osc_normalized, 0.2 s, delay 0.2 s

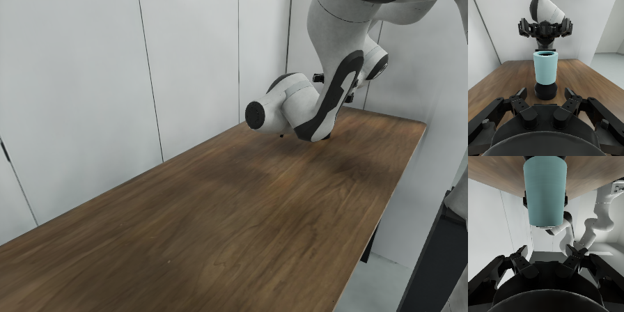R 482 -320 194, 6 99 14, -100 6 0, 85. L 488 -238 72, -7 -94 -35, -100 7 0, 85. Camera 129 636 447, 54 -69 -48, -79 -61 -1

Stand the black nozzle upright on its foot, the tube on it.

done
